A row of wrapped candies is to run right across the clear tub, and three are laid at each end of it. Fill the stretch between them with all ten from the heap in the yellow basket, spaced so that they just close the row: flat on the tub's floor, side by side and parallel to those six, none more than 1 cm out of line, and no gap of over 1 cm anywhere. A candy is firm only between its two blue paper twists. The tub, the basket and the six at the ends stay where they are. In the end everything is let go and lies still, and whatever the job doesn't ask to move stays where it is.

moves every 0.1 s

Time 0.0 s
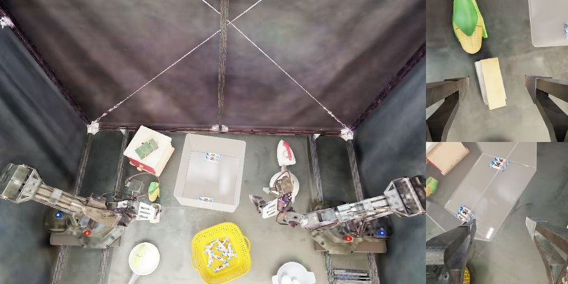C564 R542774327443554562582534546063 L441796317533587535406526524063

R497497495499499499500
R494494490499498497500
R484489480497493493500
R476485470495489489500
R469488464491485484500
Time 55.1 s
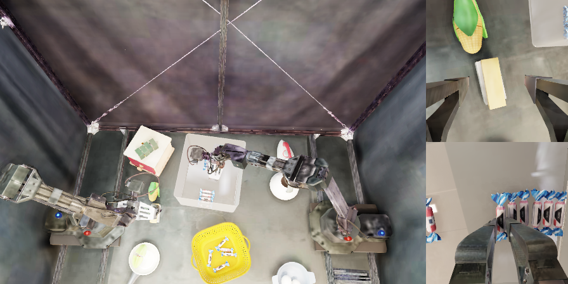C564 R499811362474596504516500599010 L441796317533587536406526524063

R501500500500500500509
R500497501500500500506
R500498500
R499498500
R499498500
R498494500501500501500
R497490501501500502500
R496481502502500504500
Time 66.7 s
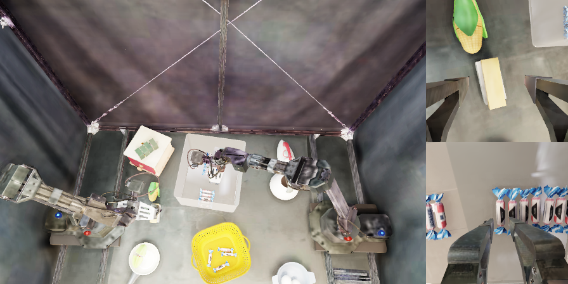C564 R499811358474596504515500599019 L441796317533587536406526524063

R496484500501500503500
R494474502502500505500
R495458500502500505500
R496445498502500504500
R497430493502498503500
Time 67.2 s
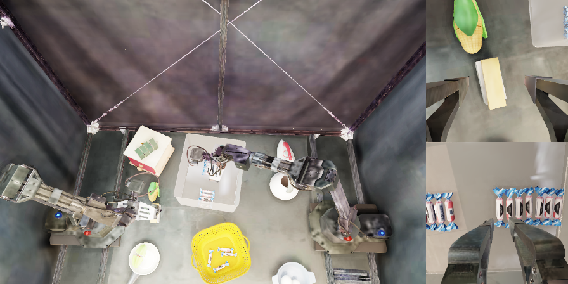C564 R499800358472596504514500599019 L441796317533587536406526524063

R499422486501496501500
R501421469501493500500
R503425453501491499500
R504444434501488498506
R506459424502487498506
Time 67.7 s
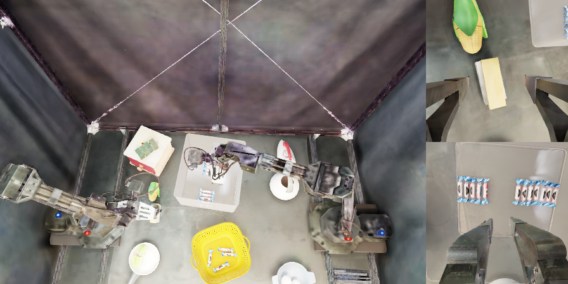C564 R500774342474597502503499600022 L441796317533587536406526524063

R509479419501486497500
R512492417501486496500
R513505419501486495500
R514511420501485495500
R513518421501485496500
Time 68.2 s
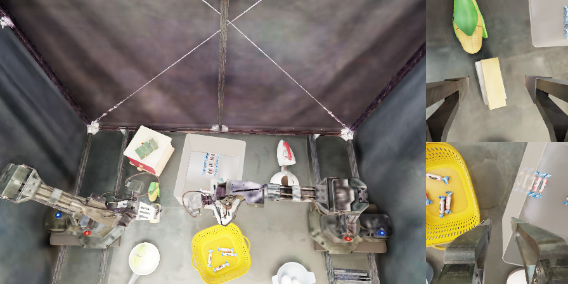C564 R503774307481598498481499598024 L441796317533587536406526524063

R513522424501486496500
R513527426501487496500
R513533428501488496500
R512544434500490495500
R511550439500491496500
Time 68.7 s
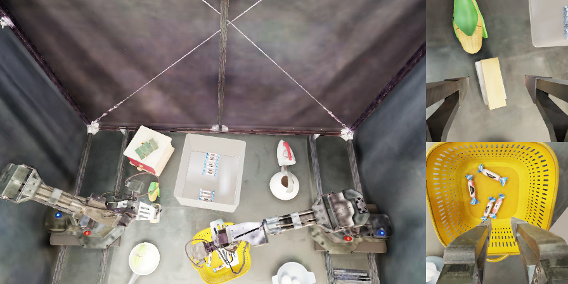C564 R507787276486599495463500593024 L441796317533587536406526524063

R510551456501494496500
R509547469501495497500
R507538483501498498500
R506529492
R505518497
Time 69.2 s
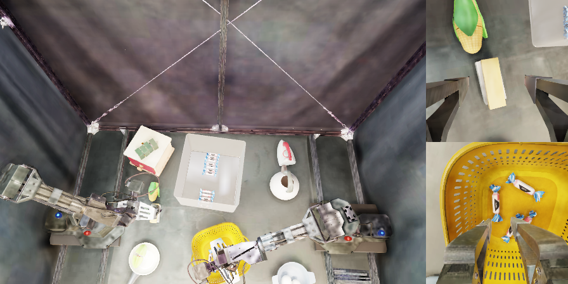C564 R508801265488599495459500591024 L441796317533587536406526524063

R505511497
R505507497
R506506498
R506505498
R506505498
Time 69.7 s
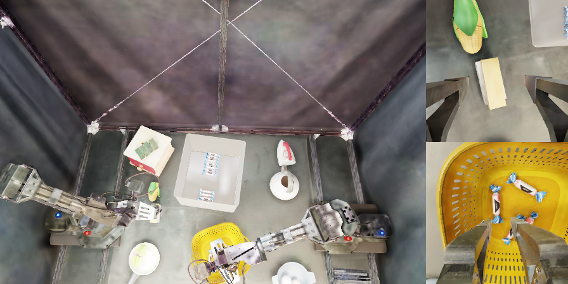C564 R508803265489599495459500591024 L441796317533587536406526524063

R503503497
R502503499
hold
hold
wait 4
R500505499
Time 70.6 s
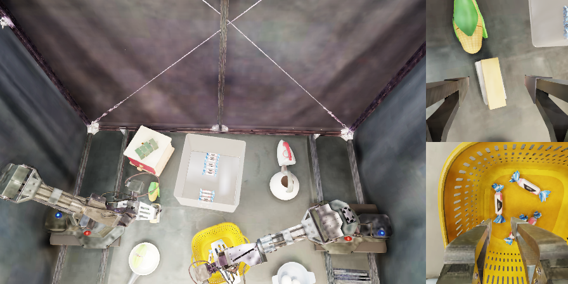C564 R509804265489599495459500591024 L441796317533587536406526524063

R498510499
R498516499
R498520500
R498518499
R499515499
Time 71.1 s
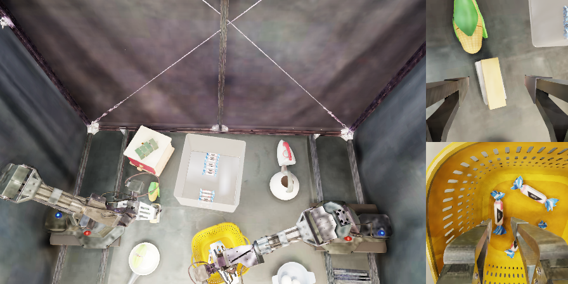C564 R508811265489599495459500591024 L441796317533587536406526524063

R499511499
R499507499
R500505499
hold
hold
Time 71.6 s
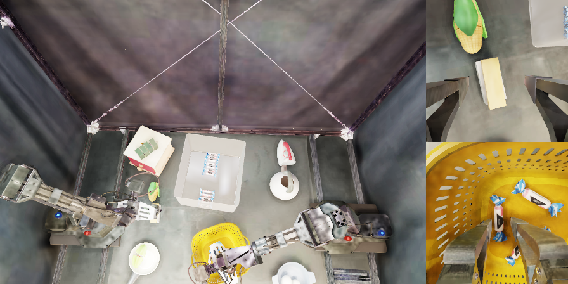C564 R508814265489599495459500591024 L441796317533587536406526524063

hold
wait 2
R500499500499500500482
R500499499499500500482
R500500499500500500492
hold
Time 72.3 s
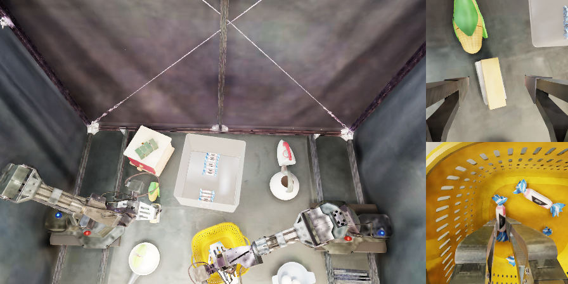C564 R508814264490599495459500591009 L441796317533587536406526524063

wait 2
R498495500
R497492499499499502500
R494482498498500504500
R492473498498500506500
R493458503498502506500
R494447508499503504500
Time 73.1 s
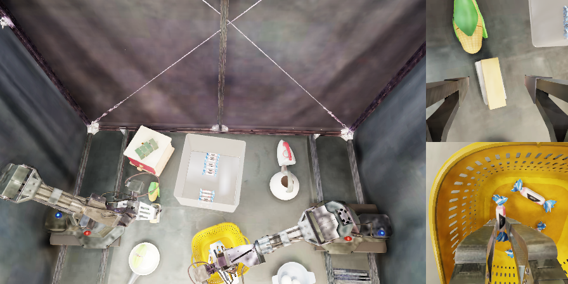C564 R508807264487599494459500591009 L441796317533587536406526524063

R493437525499506504500
R490431540499509504500
R487433558499512505500
R487438567499514505500
R487445573499515506500
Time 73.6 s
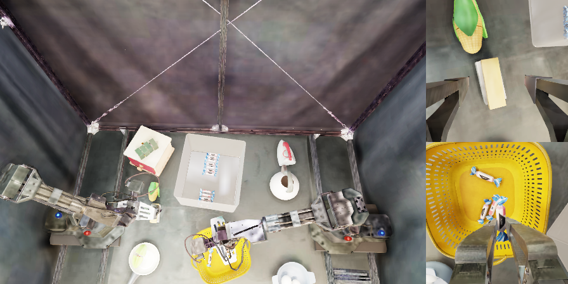C564 R506786281484599495470500595009 L441796317533587536406526524063

R488451575499515506500
R488458578499515506500
R489463580499515505500
R489473582499516505500
R489482583499515505500
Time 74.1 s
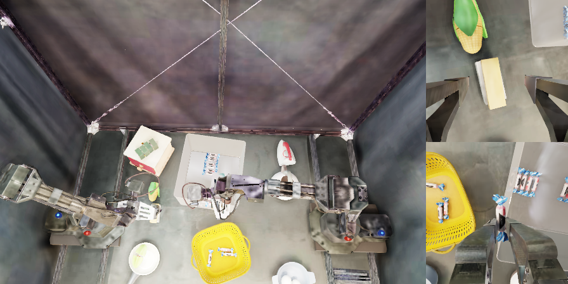C564 R501770318478597499494500600009 L441796317533587536406526524063

R489502582499514504500
R490515580499513503500
R490536568500512503500
R491551557500510503500
R493563539500507503500
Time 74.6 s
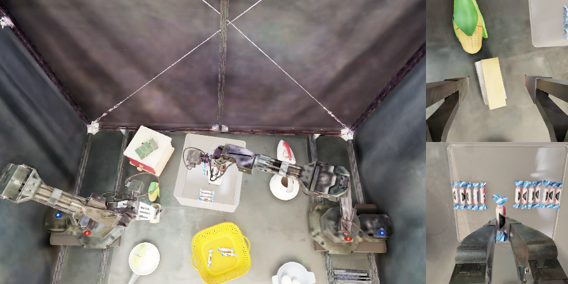C564 R498784348474597503512500599009 L441796317533587536406526524063

R497571526500504502500
R498565515
R499556509
R500539507
R500527506
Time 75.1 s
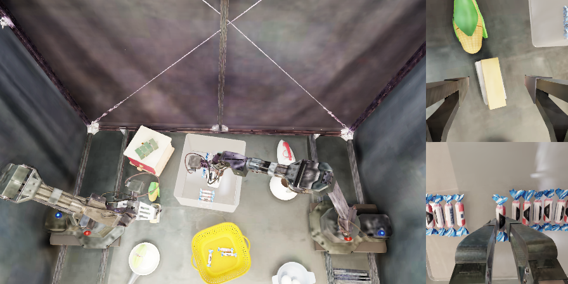C564 R497809352473596504514500599009 L441796317533587536406526524063

R501514505
R502506505
R501500505
R501500504
R501500504
R501499505
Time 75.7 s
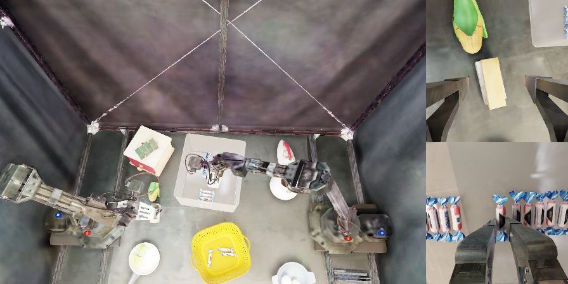C564 R497811353473596504514500599009 L441796317533587536406526524063

R501500504
R501500502
hold
hold
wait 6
R500500500500500500509
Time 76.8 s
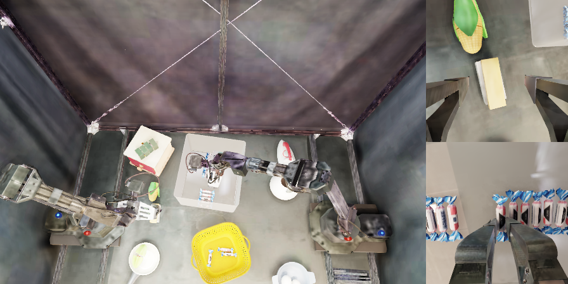C564 R497811354473596504515500599010 L441796317533587536406526524063

R499500500500500500509
R499500500500500500506
hold
hold
hold
R499496501
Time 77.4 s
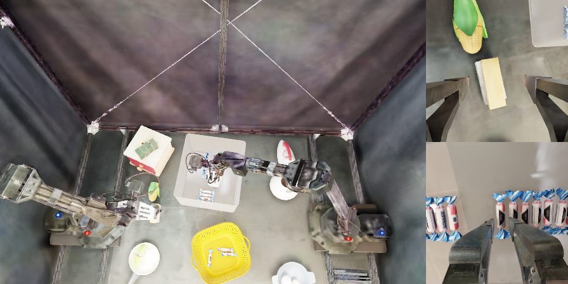C564 R497811354473596504515500599017 L441796317533587536406526524063

R498491501500500501500
R495483501501500503500
R493474504502500505500
R492457502502500506500
R493444500502500505500
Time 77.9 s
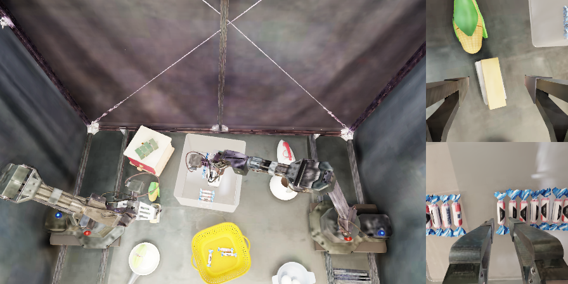C564 R497806353472596504514500599017 L441796317533587536406526524063

R495429495501506504500
R496420491499513503500
R497419475498519503500
R497423459497523503500
R498441442497526503507
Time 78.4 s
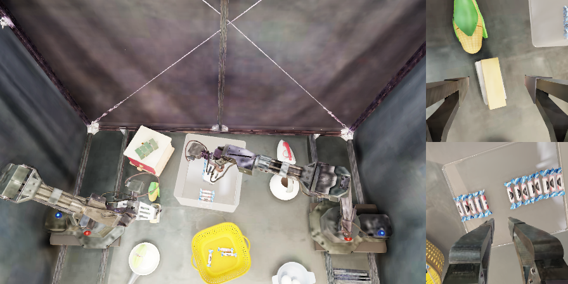C564 R497778345473596507543506590019 L441796317533587536406526524063

R499455431496528503507
R502475428496530502500
R505490429495530501500
R505502432495530501500
R506508435495531501500
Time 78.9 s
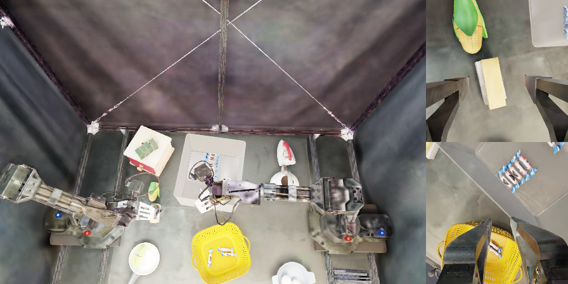C564 R498773314476597510581514556024 L441796317533587536406526524063

R506513435496531501500
R505517435496530501500
R505526434496529501500
R505536434495529500500
R505545441496525499500
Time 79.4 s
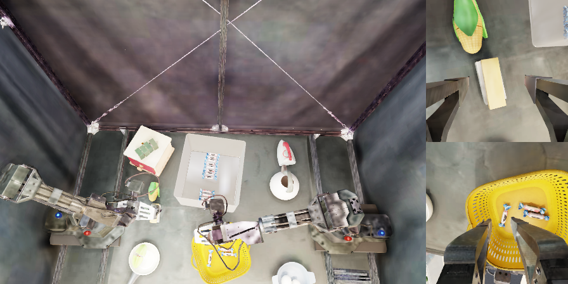C564 R499781287480597511598519512024 L441796317533587536406526524063

R505550446497521499500
R504549462499514499500
R503546475500509499500
R502536488500504499500
R503527495
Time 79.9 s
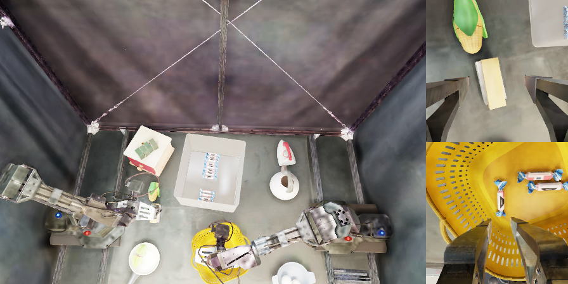C564 R499801270483598510598518488024 L441796317533587536406526524063

R502515499
R503508499
R503505500
R503504500
R503504500
R503504500
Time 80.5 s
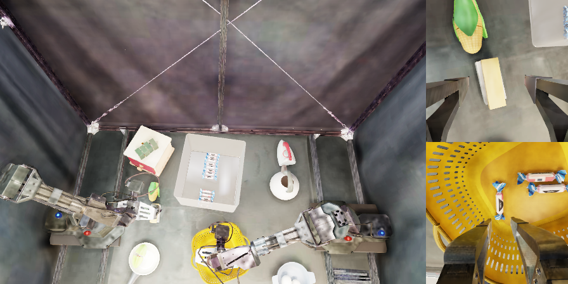C564 R500803270483598510598518488024 L441796317533587536406526524063

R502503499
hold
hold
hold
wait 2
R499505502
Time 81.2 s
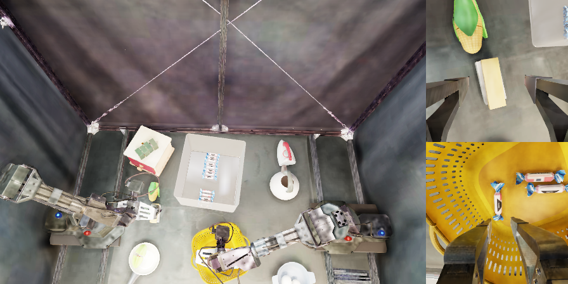C564 R500804270484598511598518488024 L441796317533587536406526524063

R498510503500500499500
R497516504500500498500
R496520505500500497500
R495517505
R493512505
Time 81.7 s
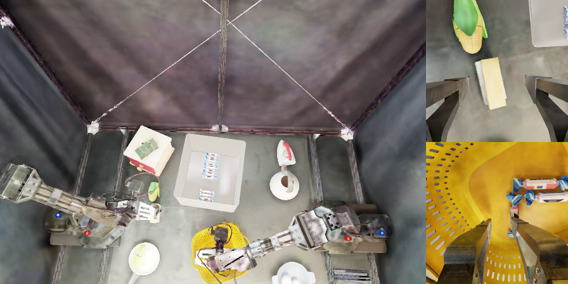C564 R500812270488599511598514489024 L441796317533587536406526524063

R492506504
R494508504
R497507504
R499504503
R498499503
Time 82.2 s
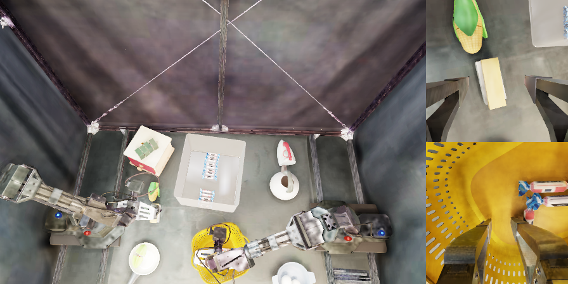C564 R499814270487599511598514489024 L441796317533587536406526524063

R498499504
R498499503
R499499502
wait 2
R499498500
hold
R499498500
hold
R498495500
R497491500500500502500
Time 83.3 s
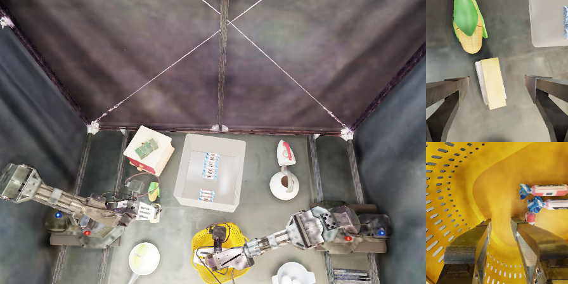C564 R499814271487599511598514489024 L441796317533587536406526524063

R494482498499500504500
R492474497498500506500
R498472497499500503500
R504474496499500500500
R516479494500500492500
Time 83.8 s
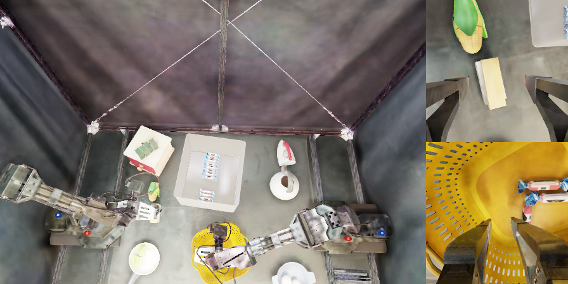C564 R500808271488599511598513488024 L441796317533587536406526524063

R524478489499499487500
R522483489499499489500
R516490489499499493500
R508493491
R503493492
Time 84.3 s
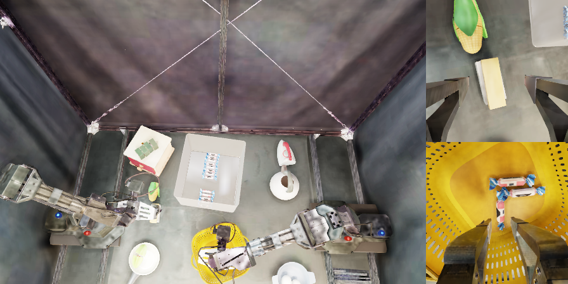C564 R507806270502599510599499488024 L441796317533587536406526524063

R500492494
R498492495
R499492494
R500493494
R499493495
R499495496
R499498498
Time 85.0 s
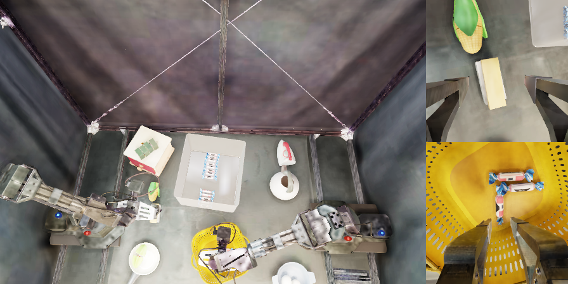C564 R507805268501600510599500489024 L441796317533587536406526524063

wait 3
R500505500
R500510500500499500500
R500517501500497500500
R502525502501496499500
R505528503501498498500
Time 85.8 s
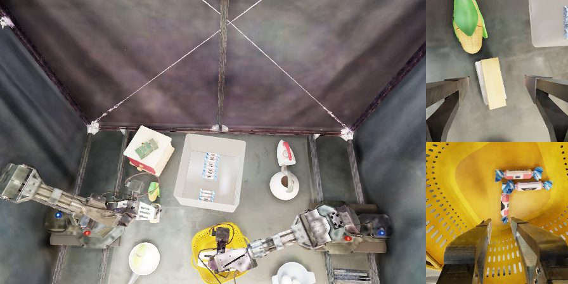C564 R506806268498600509600503491024 L441796317533587536406526524063

R506528504501499497500
R507525504501499497500
R507522504501499497500
R506518504502499496500
R506516504502500496500
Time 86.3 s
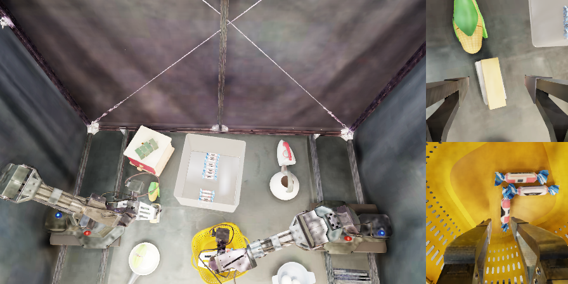C564 R506811268497600509600503492024 L441796317533587536406526524063

R506513504501500497500
R504512503
R505513504501500497500
R505512504501500497500
R505510504
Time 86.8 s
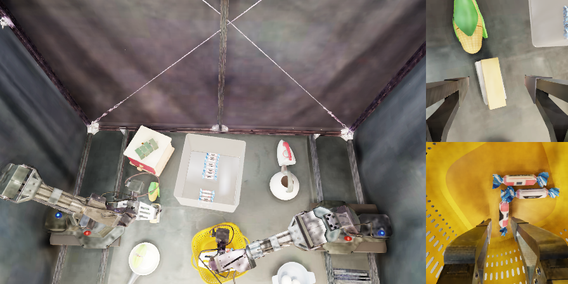C564 R506812268499600509600502492024 L441796317533587536406526524063

R504506502
R501503502
R501503502
hold
hold
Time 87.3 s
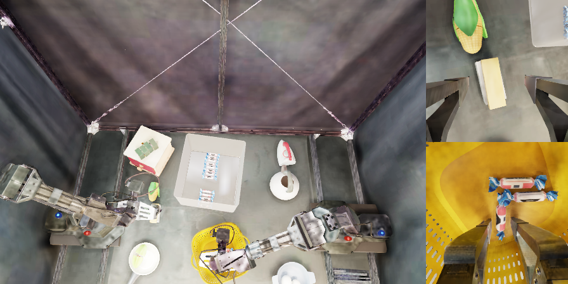C564 R507814268500600509600501492024 L441796317533587536406526524063

hold
hold
R500500501500500500482
R499500501500500500482
R499500500500500500492
R499500500
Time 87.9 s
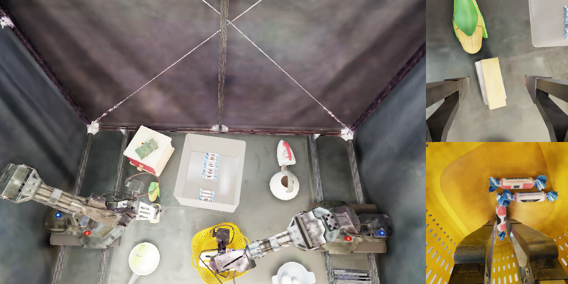C564 R508814268500600509600501493010 L441796317533587536406526524063

R499500500
R500500500
R498495499
R497492499500500502490
R495483498499500504490
R491474497498500506490
R492458502499497506490
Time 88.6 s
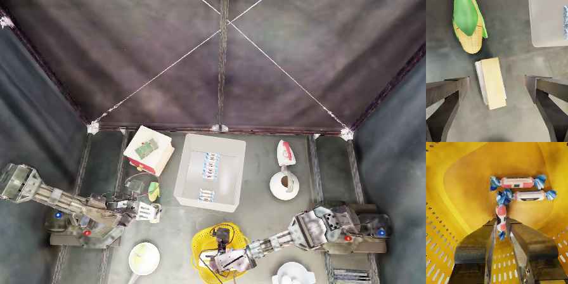C564 R507811268499600509600502493010 L441796317533587536406526524063

R493445506499493505490
R492433520500485505491
R491429533501480505490
R490431550502475505491
R490435558503471505491
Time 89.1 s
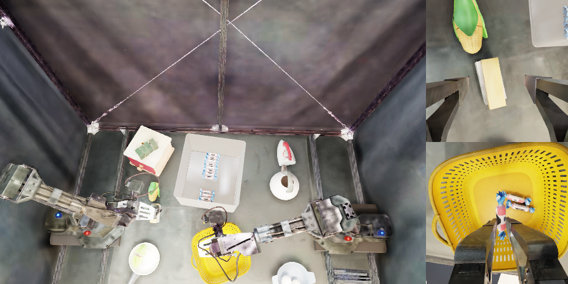C564 R505788282493599510597504526010 L441796317533587536406526524063

R490444563503469505491
R490451563503468505491
R490458564503468506490
R490462564503468506490
R490471566503468506490
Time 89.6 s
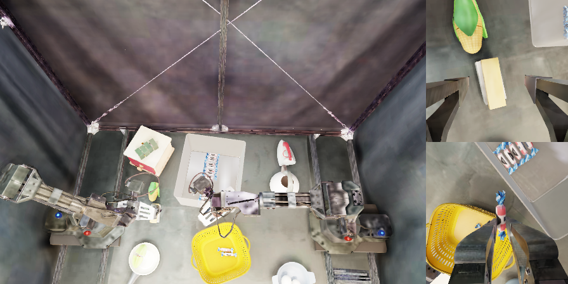C564 R502774311485598509569503573010 L441796317533587536406526524063

R490478569503468506490
R489492570503469507490
R488508571503470506490
R489535559502473505490
R490551547502477504490
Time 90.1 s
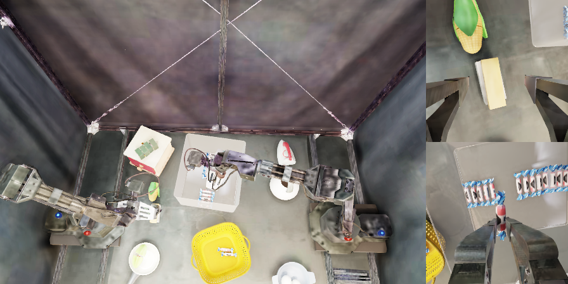C564 R499779343476597506525501597010 L441796317533587536406526524063

R492563529501485503491
R494569516500492502490
R495562506499497502490
R497553503
R498537501
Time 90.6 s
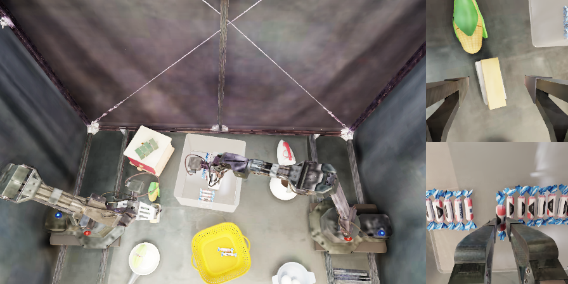C564 R498806350474597504514500599011 L441796317533587536406526524063

R498525501
R498512499
R498504498
R498499498
R499499498
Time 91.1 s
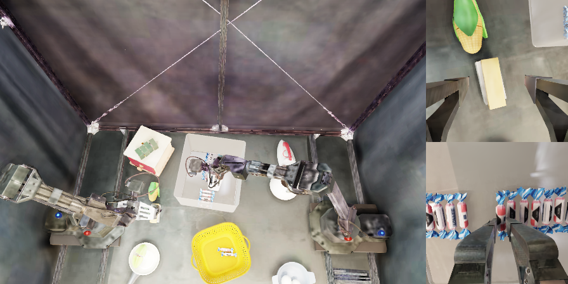C564 R498811350474596504514500599011 L441796317533587536406526524063

R498499498
R499499499
hold
hold
hold
R499498499
R499498499
R499498500
hold
hold
R499498501
R499498500
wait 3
R500499500500500500514
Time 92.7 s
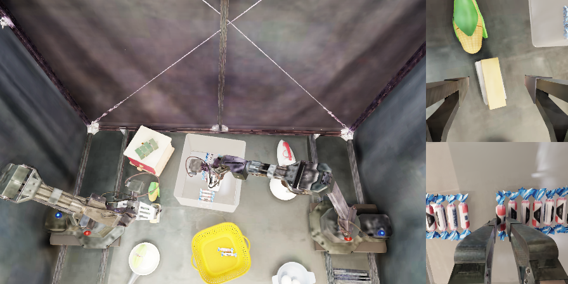C564 R497811350473596503515501599011 L441796317533587536406526524063

R499499501500500500509
R500499500500500500506
hold
hold
hold
R498494500
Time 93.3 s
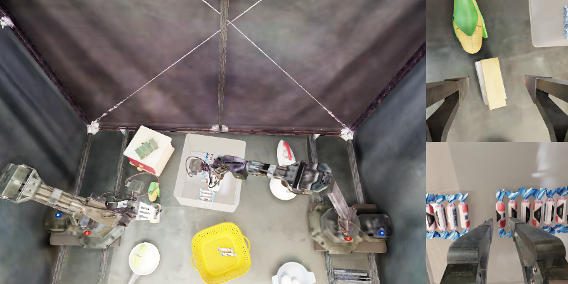C564 R498811350473596503515501599020 L441796317533587536406526524063

R497491501501500502500
R495482502502500504500
R493473504503500506500
R495462501502500504500
R498455499
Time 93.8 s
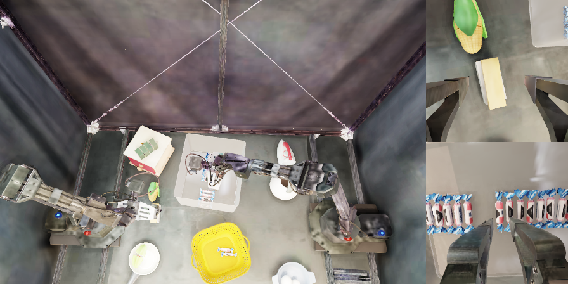C564 R497803350471595505515500599020 L441796317533587536406526524063

R500441495
R499429491500499500500
R502426478500499498500
R505426466500499497500
R509443448500498497505
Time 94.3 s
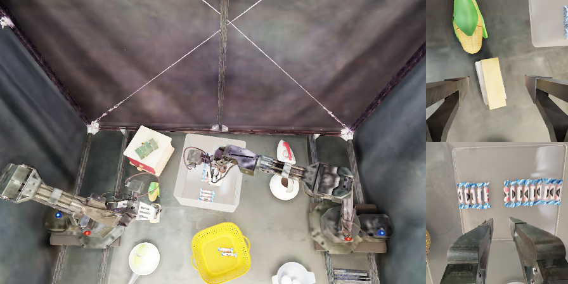C564 R499775342474596504515500599020 L441796317533587536406526524063

R513461435500497496505
R516484427500497496500
R519504425500498494500
R519520427500498494500
R519528429500498494500
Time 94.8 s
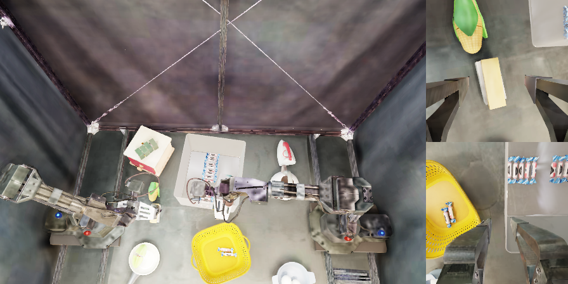C564 R506772311480598502513500599024 L441796317533587536406526524063

R518538433500498494500
R518543437499498494500
R516550445500498495500
R514557452500498496500
R511558466500499496500
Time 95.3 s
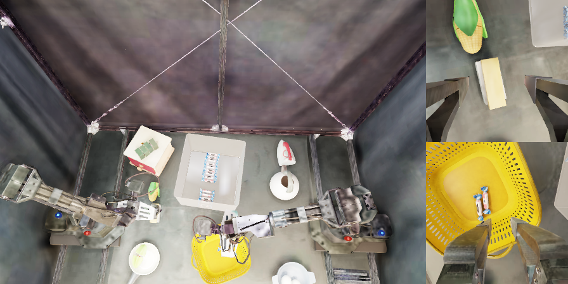C564 R511787287485599500511502599024 L441796317533587536406526524063

R508555478501499496500
R506544490501500496500
R505535495501500497500
R503523498
R504517499
